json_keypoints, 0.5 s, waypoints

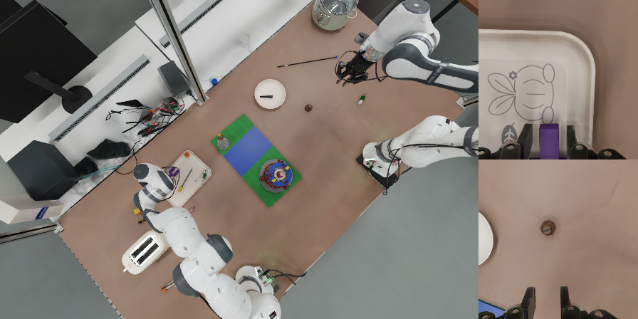R 439 -460 348, -1 15 -99, -91 -41 -5, 25. L 742 489 17, 0 6 -100, 99 12 1, 32. Camera 409 205 1181, 10 -9 -99, -68 -74 0
{"right": {"points": [440.0, -477.6, 466.5, 459.4, -450.5, 349.0, 418.5, -468.7, 346.6]}, "left": {"points": [741.8, 481.5, 136.4, 767.5, 492.0, 16.8, 715.9, 485.8, 16.5]}}

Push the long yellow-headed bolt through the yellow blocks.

{"right": {"points": [440.0, -477.5, 466.4, 459.3, -450.6, 348.9, 418.6, -468.6, 346.5]}, "left": {"points": [740.0, 481.3, 139.6, 765.6, 491.9, 19.9, 713.6, 485.5, 19.7]}}
